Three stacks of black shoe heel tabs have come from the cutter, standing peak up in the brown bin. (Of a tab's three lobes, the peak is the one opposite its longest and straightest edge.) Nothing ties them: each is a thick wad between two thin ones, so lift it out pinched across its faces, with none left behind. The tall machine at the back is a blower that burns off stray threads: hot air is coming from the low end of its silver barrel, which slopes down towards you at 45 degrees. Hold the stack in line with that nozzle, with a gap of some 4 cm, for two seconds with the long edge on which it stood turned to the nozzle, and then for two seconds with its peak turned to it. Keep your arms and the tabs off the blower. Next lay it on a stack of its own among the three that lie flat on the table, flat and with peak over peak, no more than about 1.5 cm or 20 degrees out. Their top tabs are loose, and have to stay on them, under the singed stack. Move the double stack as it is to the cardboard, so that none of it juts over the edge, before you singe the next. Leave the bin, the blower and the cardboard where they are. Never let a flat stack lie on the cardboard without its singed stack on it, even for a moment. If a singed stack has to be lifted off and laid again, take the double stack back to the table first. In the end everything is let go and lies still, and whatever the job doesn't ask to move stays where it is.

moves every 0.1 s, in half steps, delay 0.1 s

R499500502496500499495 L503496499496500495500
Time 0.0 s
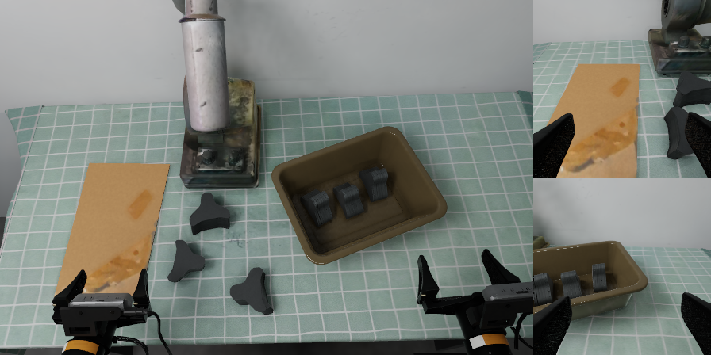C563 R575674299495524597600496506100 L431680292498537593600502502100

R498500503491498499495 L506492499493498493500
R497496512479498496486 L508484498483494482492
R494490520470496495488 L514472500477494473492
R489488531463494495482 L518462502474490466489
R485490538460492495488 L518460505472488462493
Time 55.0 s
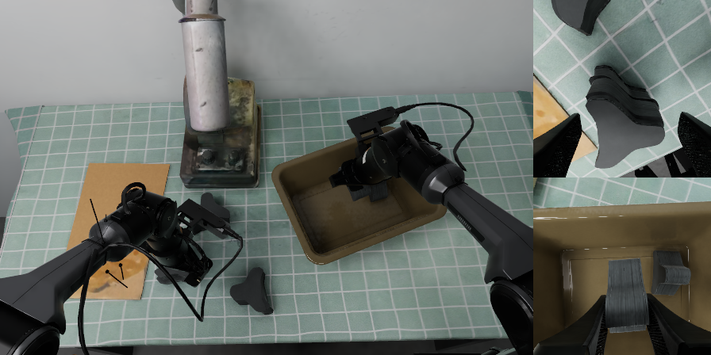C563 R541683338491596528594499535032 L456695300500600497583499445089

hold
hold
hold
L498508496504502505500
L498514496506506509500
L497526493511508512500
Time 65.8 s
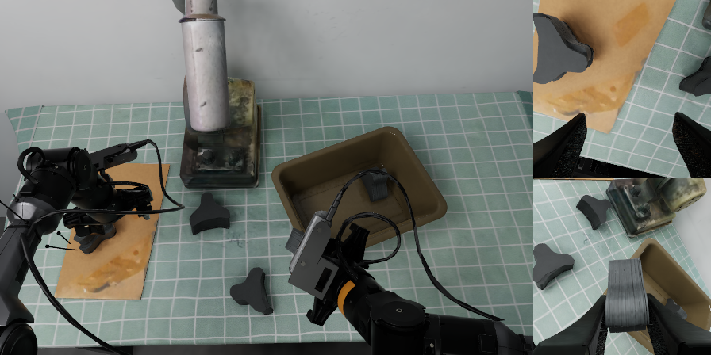C563 R518658295470572562544453576032 L437676315501600508593496537078

L565470481505484484494
L572466478504484483494
L586460475506482480500
L565468481504486486500
L564466480504486483495
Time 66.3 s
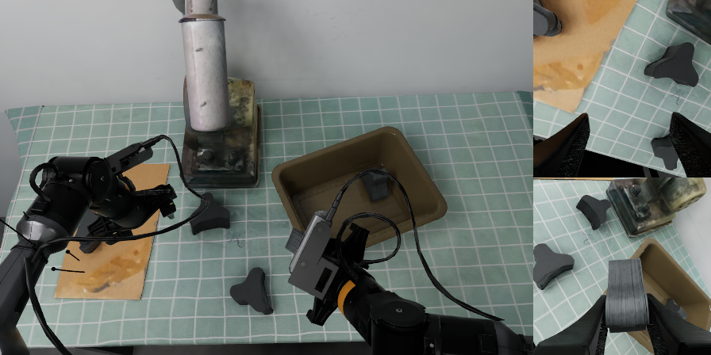C563 R518658295470572562544453576032 L450671312509599512587487547072

L570462477502486482495
L582456473503484481500
L564462480504488483500
L564458480504486483500
L571452480503486481500
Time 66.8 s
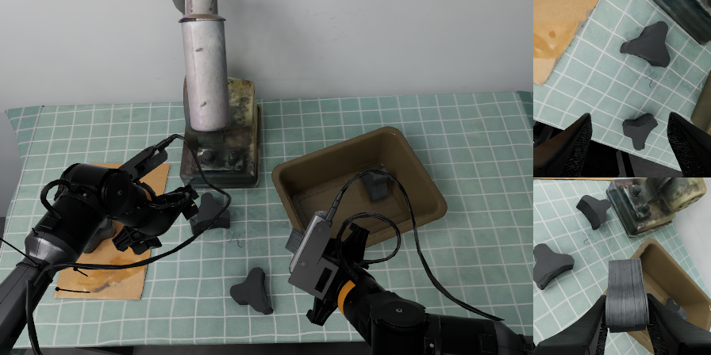C563 R518658295470572562544453576032 L461666308515598514580480556068

L582444477504484479500
L561454480504488483500
L560454477502488482500
L566450476502488479500
L580442473501484477500
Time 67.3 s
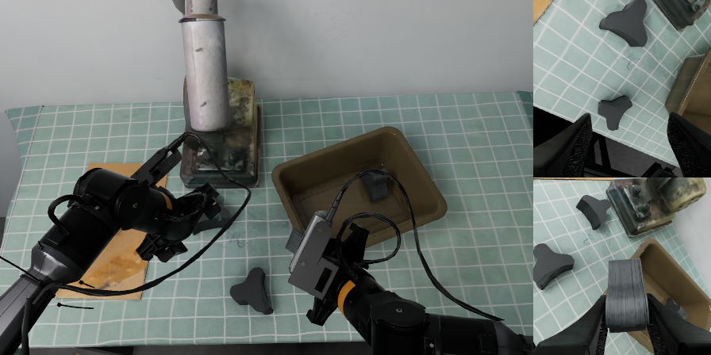C563 R518658295470572562544453576032 L474660304523596516571472564068

L559452479502488482500
L572442473501486477500
L591430467501482472500
L598426467501480469500
L585436472500482474500
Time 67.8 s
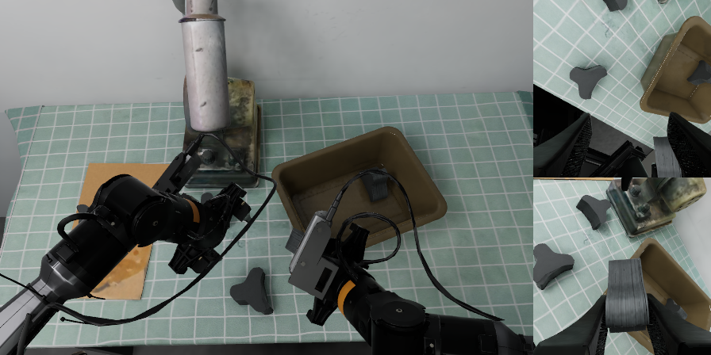C563 R518658295470572562544453576032 L490650298534592518558464573068

L565450481500486478500
L550462485501490484500
L543480492500494488500
L540490497501496491500
L536496500503498492500
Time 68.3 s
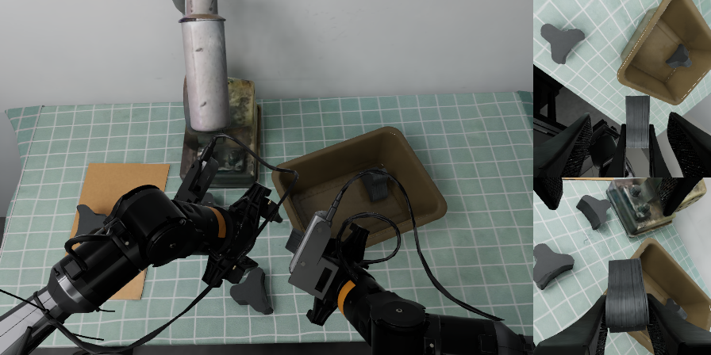C563 R518658295470572562544453576032 L500645296541589521548460578068

L532496499503500492500
L526494500502500494500
L522500500
L519504500
L518504502
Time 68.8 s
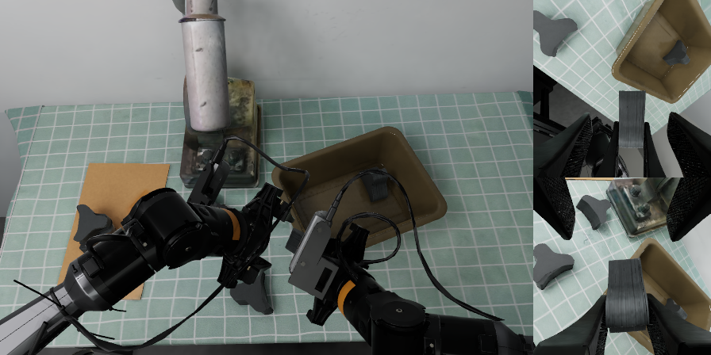C563 R518658295470572562544453576032 L504646296543588521545459579068

L513504502
L510502499
L507500497
L507498497
L508498496
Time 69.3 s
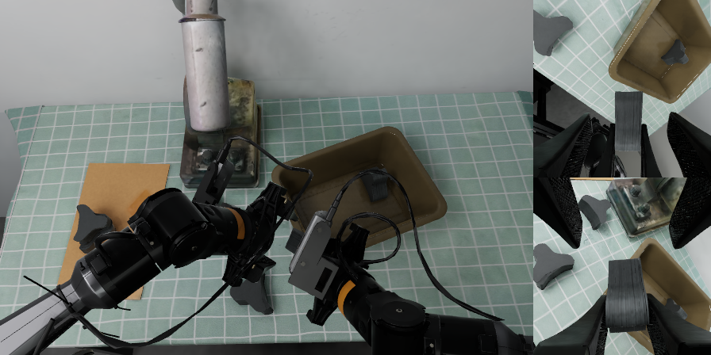C563 R518658295470572562544453576032 L505647297543588522545458579068

L506498494
L505498496
hold
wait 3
L505506503
L509514504
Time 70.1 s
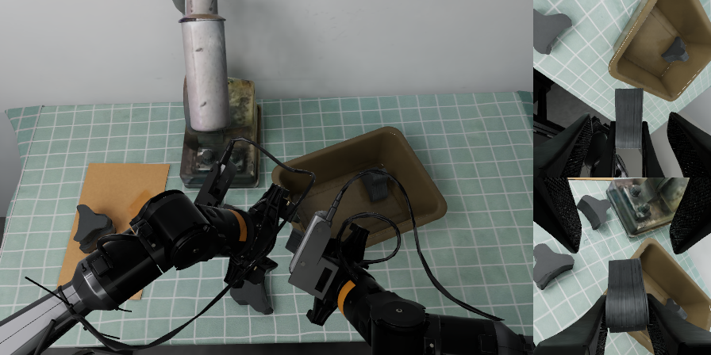C563 R518658295470572562544453576032 L506647297544587522546458578068

L522532507503500499495
L529546510503498499495
L530548513
L527544513
L519530510
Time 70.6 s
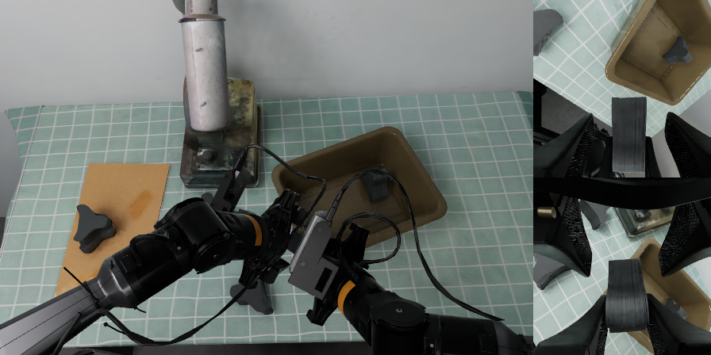C563 R518658295470572562544453576032 L511655298544587523545457578064

L513520506
L505510503
L502504501
L500502500500500500465
L500502500499500502465
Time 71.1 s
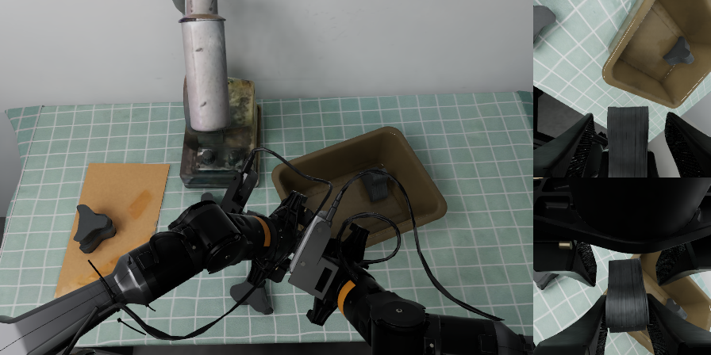C563 R518658295470572562544453576032 L512657299544587523545456578049

L500502500499500502480
hold
hold
hold
R500500500499500502526 L500500500500500500506
R500500500499500502526
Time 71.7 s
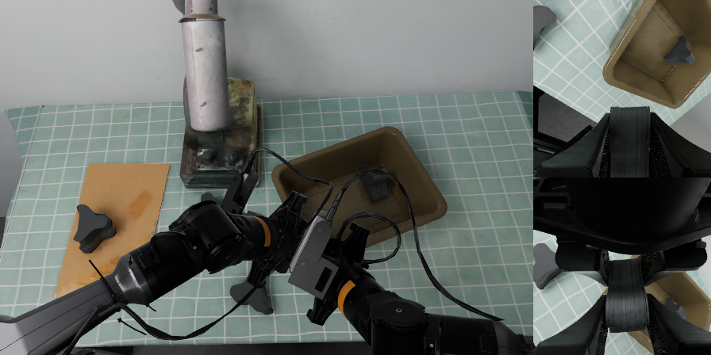C563 R518658296470572562544453576042 L512658299543587523545457578032

R500500500499500502515
hold
hold
hold
hold
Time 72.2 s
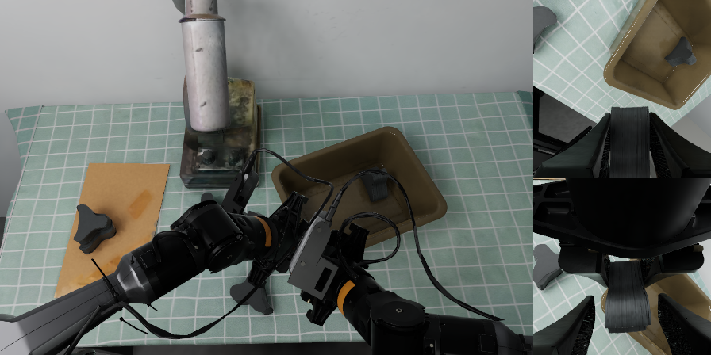C563 R518658295470572562544453576057 L512658299543587523545457578031

R501496496507494504500 L501494496498504489500
R499492490512488510500 L501492491496506481500
R499488487517480514500 L502488487494510470500
R499486487521476516500 L503482485494510462500
R498482484523472520500 L504476483494510455500
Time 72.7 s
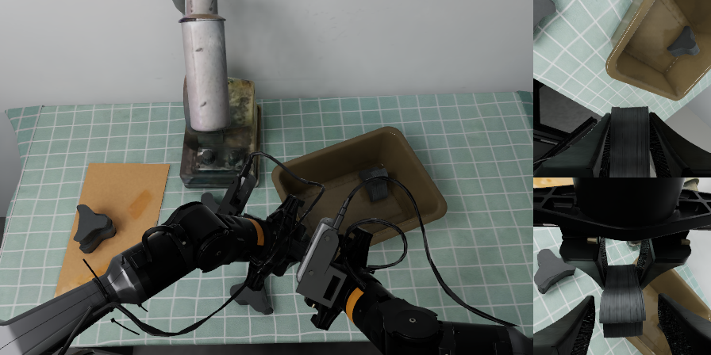C563 R518657294459565564541450577057 L512658297554582517544455578031

R498480482525470521500 L507474483493510452500
R497478479523468523500 L508472481494510451500
R497478479520468520500 L507472483493510452500
R498486484515476514500 L505476489497506465500
R498488484511480512500 L504478491498506470500
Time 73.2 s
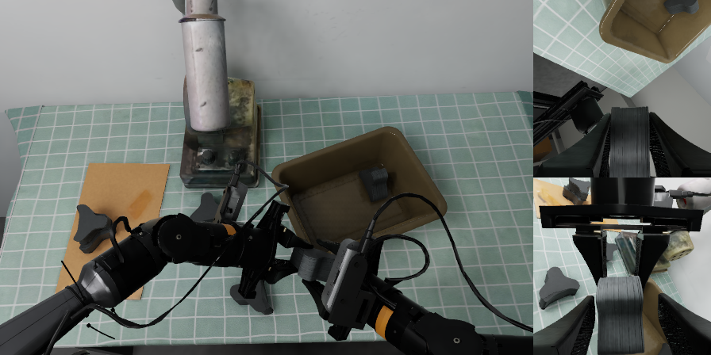C563 R517652290437548560532445577057 L513654293577563508535448578031

R502490489510482511500 L503480488497506472500
R504490491510482511500 L502482487496508473500
R502490489511480509500 L501480484494508472500
R503488488511480509500 L501480484494508472500
R502492489509484508500 L502484487496506476500
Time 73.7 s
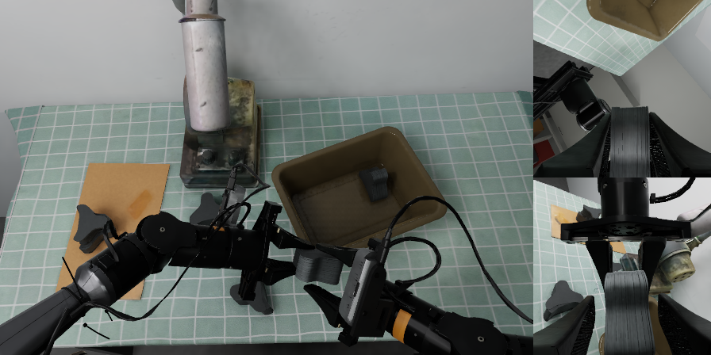C563 R517649288425539554527444578057 L514652291587549503528445578031

R502498494504490505500 L501488491497504483500
R502502497 L501492496497502491500
R503504499 L499496497
R504506501
R503506502
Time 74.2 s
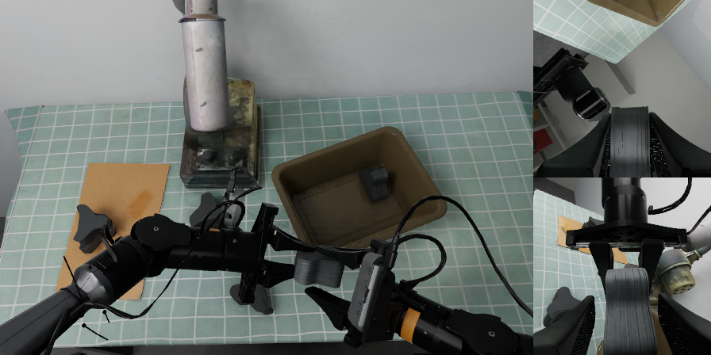C563 R516649287422536551525443578057 L514650290590544501526443578031

R503506502
hold
hold
hold
hold
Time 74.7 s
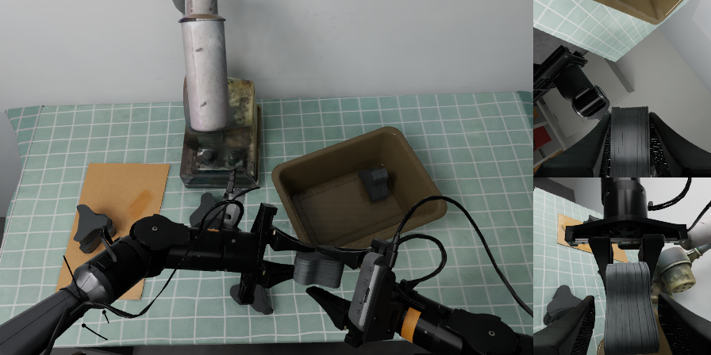C563 R517649288422536551525443578057 L514650290590543501526444579031

R495494497500500500493
R491490496500500500493
R492490497
R494488501
R496490502502502501477
R496492502503502499477
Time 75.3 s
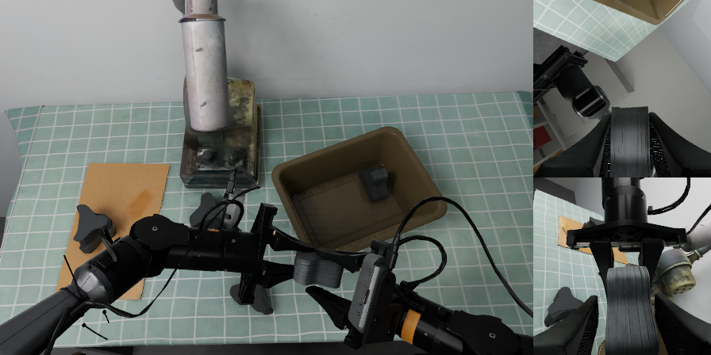C563 R516648287422536551525443578040 L514650290590543501526444579031

R498492503503502499488
R497494501503500499494
R497494501500500500495
R497494501500500500495
R497494501502500501505 L499500502500498500525
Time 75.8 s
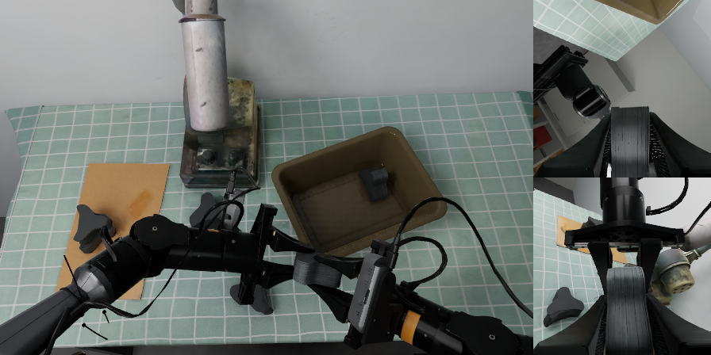C563 R516648287422536552525443578033 L514650290591542501526444579031

R497496501 L500500500500498500525
L500500500502500501514
hold
hold
hold
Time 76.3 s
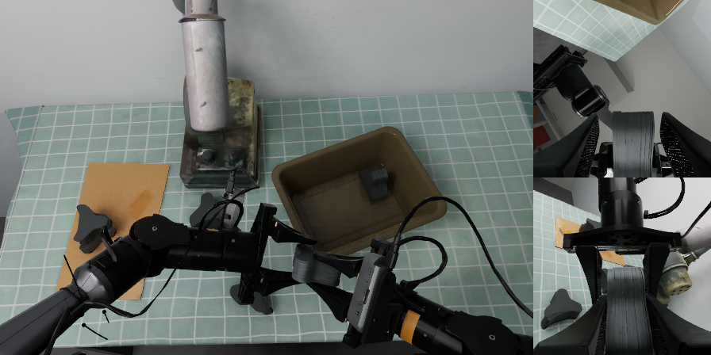C563 R516647287422535552526442577033 L514650290591542501525444579055

L488496500
L477490499
L451480494501498503500
L431474488502498504500
L441478485
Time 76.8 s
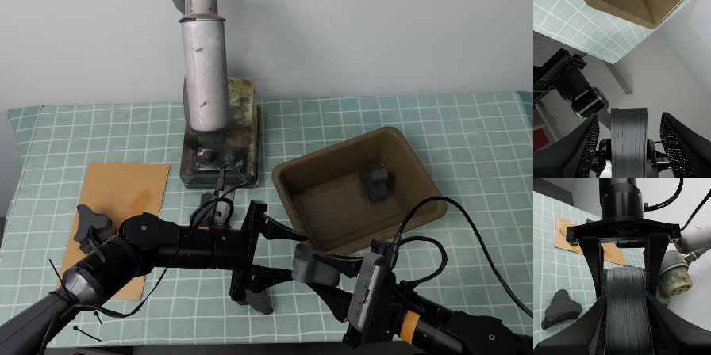C563 R516647287422535552526443578033 L507648291590544504524444579055

R492504509502498497500 L436490482504498512517
R483504518505496496500 L426496482507492519517
R483502518506496494500 L433500485505492518508
R468500531511490495500 L437508494505490522515
R454498549514488493500 L437516502505488525514
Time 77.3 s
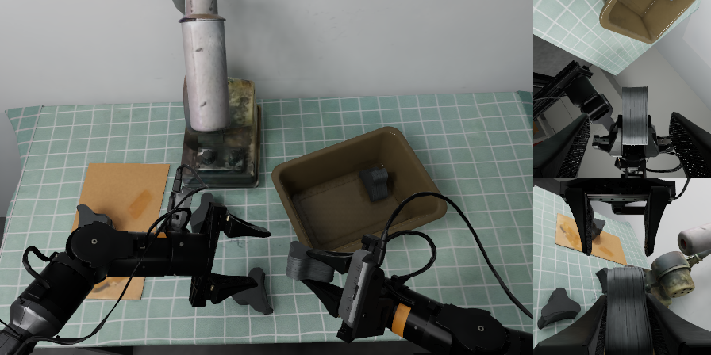C563 R513649290422537551522439577033 L494646290585552511525443578079

R448494554516486494500 L438516507505486525506
R446494558518482495500 L441514514504486524509
R443494561519480496500 L440514518502486525509
R441494564520478494500 L440512523502484525500
R459490545517484497500 L459506516502490518500
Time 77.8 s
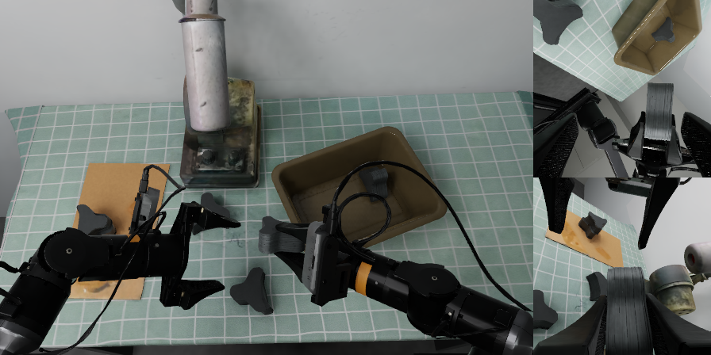C563 R501652303419538545508431572033 L482650293572566521526447580093

R460492546516486498500 L456506516502490518500
R457496555518484498500 L448506521503488521500
R449498567521482497500 L439508527504486524500
R464494548514488500500 L456506519503490517500
R464496548516486501500 L454506515502490518500
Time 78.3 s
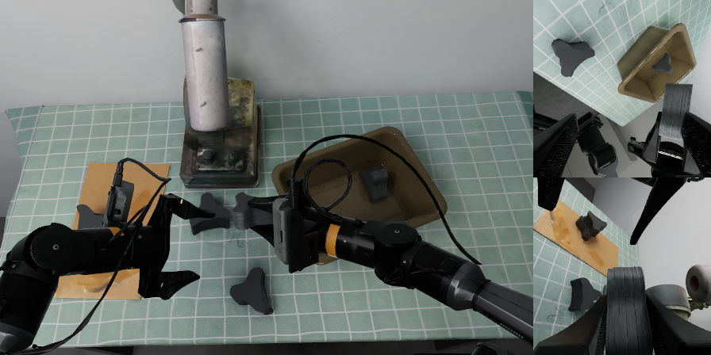C563 R492654313416537539497424565033 L473653297561575527526450582093

R458498556519484500500 L447506518503488521500
R452502566522480500500 L437506523502484525500
R465498549518486502500 L453504517501488520500
R471496543515488503500 L456502512501490517500
R473496542515488503500 L459502511502492516500
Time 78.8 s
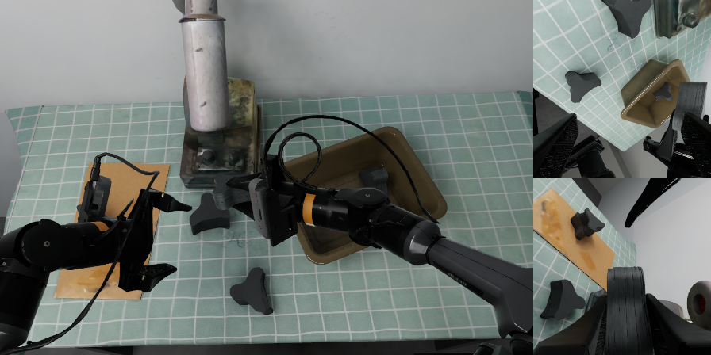C563 R484657323412535532488418557033 L464655301548582532525453584093

R473494545514490504500 L459502511502492516500
R478494538514490504500 L463502509500492514500
R482494531512492503500 L468500508501494513500
R485490526511494505500 L475500505501494510500
R489490521509496504500 L480498506500496507500
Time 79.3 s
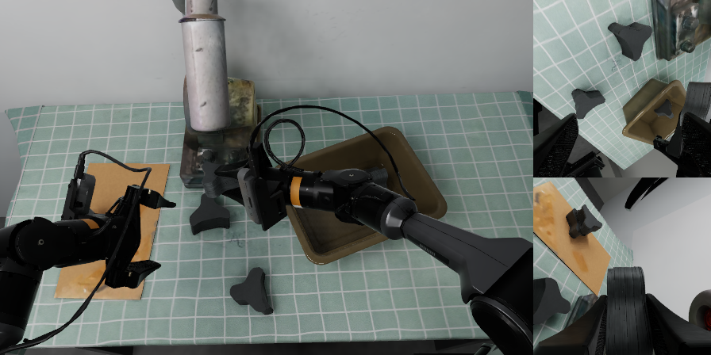C563 R479660330410533528485415550033 L457656302539585534525454585093

R491488521509498504500 L482498505500496507500
R491488521507498504500 L482498505503496507500
R493488522507498504500 L482498505500496507500
R493488522507498504500 L482498505500496507500
R495486518549484491500 L485498505501498506500
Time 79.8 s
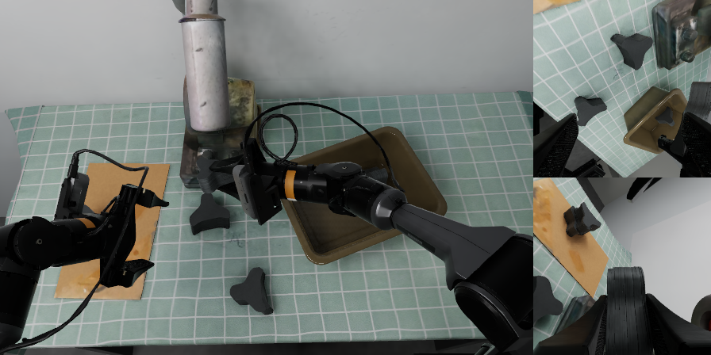C563 R477661333409531526484413547033 L455656303535587535525455586093

R497484512591472478500 L491498503
R500484507623462469500 L493498503
R501484506633458465500 L494498501
R503484507634458464500 L496498502
R502484508633458465500 L496498502
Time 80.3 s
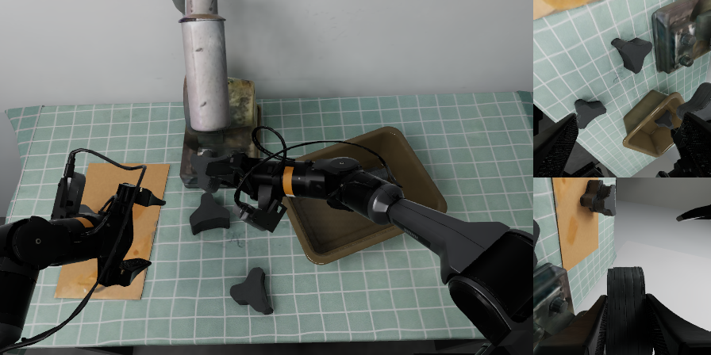C563 R476659334408532524462412471033 L454656303534587536524455586093

R502484508591472478500 L497498501
R502484508550488490500
R502484508517498499500
R502484508506502502500
R502484508
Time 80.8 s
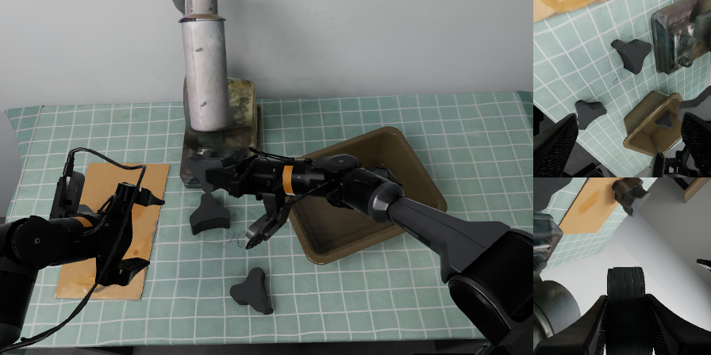C563 R475658334408533523460435436033 L453655303533587536525455586093

R502484508
R502486508
R503488507
R504492505
R502494504
